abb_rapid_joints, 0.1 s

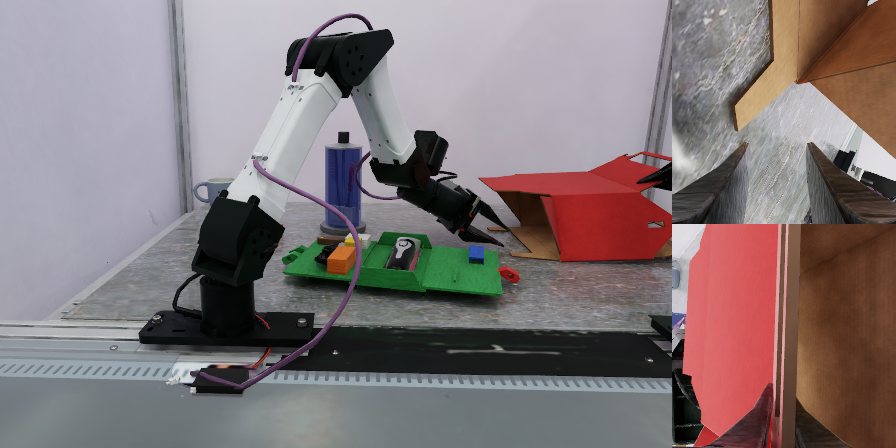R joints -35 105 55 14 -62 34, 406 -389 129, 81 52 -28, 0 -46 -89, 2. L joints -36 129 74 19 38 -61, 341 -106 39, 14 -88 -46, -1 -47 89, 25. Camera -551 157 300, 96 4 -26, 4 -100 0
T_ROB_R: MoveAbsJ [-34.7,104.7,54.6,13.5,-61.9,33.5], vmax, fine, tool0;
T_ROB_R: g_MoveTo 2.4;
T_ROB_L: MoveAbsJ [-36.4,128.9,74.3,19.1,38.1,-61.0], vmax, fine, tool0;
T_ROB_L: g_MoveTo 25.4;

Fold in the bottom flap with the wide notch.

T_ROB_R: MoveAbsJ [-34.7,104.5,54.0,15.0,-62.0,34.5], vmax, fine, tool0;
T_ROB_R: g_MoveTo 0.0;
T_ROB_L: MoveAbsJ [-36.0,128.0,73.6,18.9,38.5,-60.8], vmax, fine, tool0;
T_ROB_L: g_MoveTo 26.0;
